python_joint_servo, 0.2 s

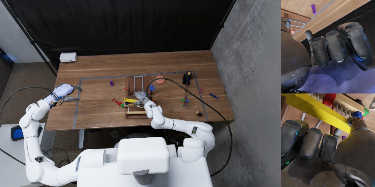R joints -26 -41 -70 -134 -40 -67 27, 477 36 121, 6 25 -97, -99 13 -3, 19, tips -58 -152 235, -56 -179 235, -27 -148 136, -6 -149 133, 15 -156 127. L joints 77 61 -34 -88 9 -50 -33, 463 397 272, 19 -38 -91, 96 -14 25, 36, tips -56 149 230, -55 194 230, -23 156 128, -5 159 123, 14 165 116. Camera -113 17 1304, 48 -2 -87, -4 -100 0
right.servo_j([-0.447, -0.717, -1.214, -2.344, -0.690, -1.171, 0.471])
right.gripper.move(0.019)
right.move_thumb(-0.058, -0.152, 0.235)
right.move_index(-0.056, -0.179, 0.235)
right.move_middle(-0.027, -0.148, 0.136)
right.move_ring(-0.006, -0.149, 0.133)
right.move_little(0.015, -0.156, 0.127)
left.servo_j([1.342, 1.062, -0.596, -1.538, 0.159, -0.880, -0.568])
left.gripper.move(0.036)
left.move_thumb(-0.056, 0.149, 0.230)
left.move_index(-0.055, 0.194, 0.230)
left.move_middle(-0.023, 0.156, 0.128)
left.move_ring(-0.005, 0.159, 0.123)
left.move_little(0.014, 0.165, 0.116)

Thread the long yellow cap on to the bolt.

right.servo_j([-0.459, -0.715, -1.204, -2.339, -0.700, -1.165, 0.488])
right.gripper.move(0.000)
right.move_middle(-0.027, -0.148, 0.137)
left.gripper.move(0.039)
left.move_ring(-0.004, 0.159, 0.124)
